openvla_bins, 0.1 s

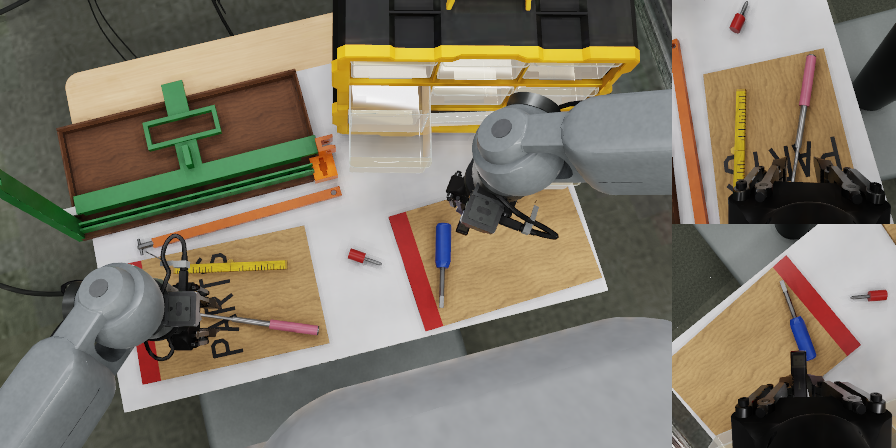R 196 -15 1097, 1 22 98, -93 -35 9, 17. L -181 143 1118, 26 16 95, 2 99 -17, 31. Camera 1197, 0 -21 -98

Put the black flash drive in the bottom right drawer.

134 124 128 127 129 134 0 129 128 130 127 126 135 85
